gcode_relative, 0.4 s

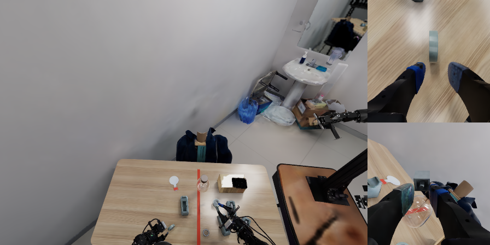R 292 -105 198, 64 75 18, 54 -60 59, 17. L 177 195 63, 44 -55 -71, -77 -63 0, 27. Camera -69 66 1278, 68 4 -73, 6 -100 -1

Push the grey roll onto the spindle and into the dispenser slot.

T1 G91 G1 X0.0 Y0.0 Z0.0 A0.0 B0.0 C0.0 S3.0
T2 G91 G1 X0.0 Y1.1 Z-1.7 A0.2 B0.0 C0.0 S27.3
